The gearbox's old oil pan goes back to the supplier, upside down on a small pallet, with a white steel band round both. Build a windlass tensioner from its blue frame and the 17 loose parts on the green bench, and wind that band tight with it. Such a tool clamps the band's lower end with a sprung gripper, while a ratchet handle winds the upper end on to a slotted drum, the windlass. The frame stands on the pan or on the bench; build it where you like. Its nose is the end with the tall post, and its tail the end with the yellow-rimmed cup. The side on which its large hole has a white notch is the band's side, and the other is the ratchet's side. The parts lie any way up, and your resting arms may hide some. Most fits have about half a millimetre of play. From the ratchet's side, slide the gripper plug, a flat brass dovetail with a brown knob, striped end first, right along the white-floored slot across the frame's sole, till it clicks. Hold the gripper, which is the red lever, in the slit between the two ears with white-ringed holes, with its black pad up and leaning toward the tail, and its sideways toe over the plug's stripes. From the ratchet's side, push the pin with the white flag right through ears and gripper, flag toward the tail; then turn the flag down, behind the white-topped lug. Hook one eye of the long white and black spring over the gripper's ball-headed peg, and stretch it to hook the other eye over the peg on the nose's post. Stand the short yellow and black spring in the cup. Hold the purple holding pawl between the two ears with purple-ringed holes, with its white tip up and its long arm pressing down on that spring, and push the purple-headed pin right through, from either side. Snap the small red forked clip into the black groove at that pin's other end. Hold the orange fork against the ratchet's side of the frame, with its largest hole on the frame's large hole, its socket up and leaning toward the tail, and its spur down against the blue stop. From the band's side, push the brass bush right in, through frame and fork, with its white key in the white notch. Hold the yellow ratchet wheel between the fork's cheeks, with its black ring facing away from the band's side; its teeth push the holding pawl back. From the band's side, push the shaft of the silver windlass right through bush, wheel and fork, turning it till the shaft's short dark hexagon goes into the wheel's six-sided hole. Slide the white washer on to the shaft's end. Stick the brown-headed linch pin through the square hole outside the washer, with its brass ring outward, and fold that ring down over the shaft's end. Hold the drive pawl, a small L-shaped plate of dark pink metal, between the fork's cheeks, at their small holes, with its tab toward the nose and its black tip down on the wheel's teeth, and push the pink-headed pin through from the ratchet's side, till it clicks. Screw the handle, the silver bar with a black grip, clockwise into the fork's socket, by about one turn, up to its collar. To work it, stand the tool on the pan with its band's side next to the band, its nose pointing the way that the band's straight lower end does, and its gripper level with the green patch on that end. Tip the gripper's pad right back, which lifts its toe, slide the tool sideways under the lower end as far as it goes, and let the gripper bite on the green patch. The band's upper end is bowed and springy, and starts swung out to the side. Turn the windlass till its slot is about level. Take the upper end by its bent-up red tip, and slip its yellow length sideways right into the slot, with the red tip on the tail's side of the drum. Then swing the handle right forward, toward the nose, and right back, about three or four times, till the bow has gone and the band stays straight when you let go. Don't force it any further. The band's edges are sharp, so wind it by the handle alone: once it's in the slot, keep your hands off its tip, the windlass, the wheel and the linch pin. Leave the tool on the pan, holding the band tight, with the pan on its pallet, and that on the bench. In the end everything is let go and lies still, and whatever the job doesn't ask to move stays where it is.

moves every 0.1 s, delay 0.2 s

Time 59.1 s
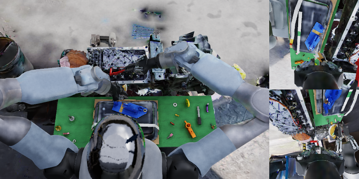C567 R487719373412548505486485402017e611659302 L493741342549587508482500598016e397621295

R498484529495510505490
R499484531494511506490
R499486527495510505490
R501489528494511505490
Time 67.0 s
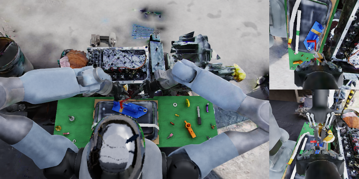C567 R499742342431571488482499598017e618668294 L495743343548587511480499598016e399620297

L503507498
L502506498
L502505498
L503505499
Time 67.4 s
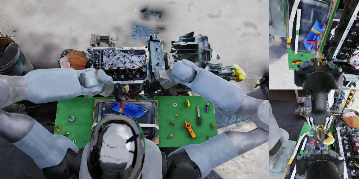C567 R499742342431571488482499598017e618668294 L496745343548587511480499598016e401621299

L502504499
L501502499
L500500500500500500484
L500500500500500500484
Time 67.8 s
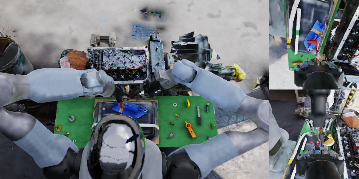C567 R499742342431571488482499598017e618668294 L496747342548587511480499598016e401621301

L500500500500500500491
L500500500500500500495
L500500500500500500495
L500500500500500500495
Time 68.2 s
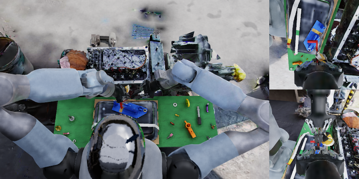C567 R499742342430571488482499598017e618668294 L496747342548587511480499598006e402621301

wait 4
R500500500499500500514
R500500500499500500510
R500500500500500500508
hold
hold
hold
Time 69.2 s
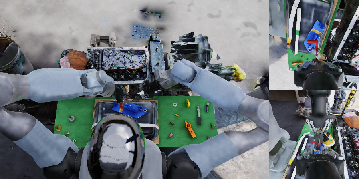C567 R499742342431571487482500598026e618668293 L497747342548587511480499598006e401621300

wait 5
R506494501 L499498500
R512488502 L497496499
R517482505496501500500 L496495499500501500495
R519480506491502500500 L495495499
R521487503486505499500 L495497499500502500495
R521494500484506497500 L496498499499503499495
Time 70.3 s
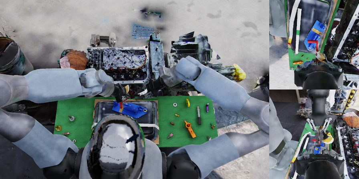C567 R504736341431570482482507598026e619667291 L496745342549587510481499598006e400621299

R525505494483508496500 L496501499499505498495
R528511491484510495500 L497503500499506498495
R529516487487510495500 L497504499499505498495
R527517486491509494500 L498503500499504498495
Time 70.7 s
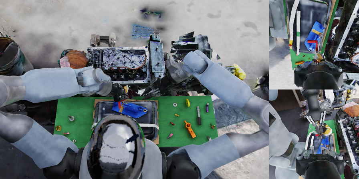C567 R514738339433569473494531595026e620667289 L494745341551586506488500599006e398622299

R525517486492508494500e505496481 L498503499499504498495
R524517485493508495500e504494481 L498504499499504498495
R526519487494508494500 L497505499499504498495
R527520486494508494500 L497505499499504499495
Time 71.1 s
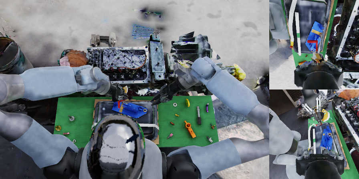C567 R525745334435571474509541591026e623669281 L494746341553585502495500600006e396624301

R526520486496507494500 L498505499499504499495
R526520486496507494500e505503477 L499505499499504498495
R525519485496506494500e503500479 L498505499499503498495
R527519487497506493500 L498505499499503498495
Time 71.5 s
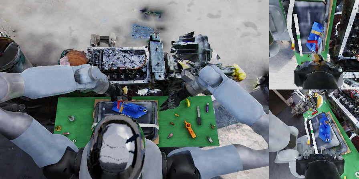C567 R537754328439576475522546586026e626672271 L494748341555583498501501600006e395626303

R527519487498507494500 L498505499499504498495
R526518487498507494500 L498506499499504498495
R526518487498506494500 L498506500499504498495
R528517488499505493500 L498506499499504498495
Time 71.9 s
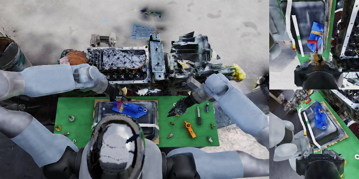C567 R548762323445581478535546582026e628673262 L493749340557582495507502600006e394628305

R528518488499506494500e497489483 L498506500499504498495
R528517489499506494500e494478488 L498507499499504498495
R529517488499505493500 L498507500500504498495
R530518487499505492500 L498507499499504498495
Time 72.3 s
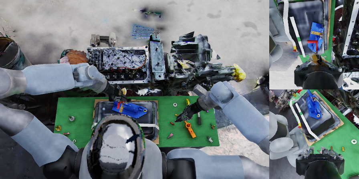C567 R560770319451585481546543578026e627668256 L493752340559580491513502599006e393631308

R529517487500505493500e488464501 L498506499499504498495
R530517487500505493500e485461505 L497507500499504498495
R532518486499505492500 L497507500499504498495
R530518485499505493500 L497507500499503498495
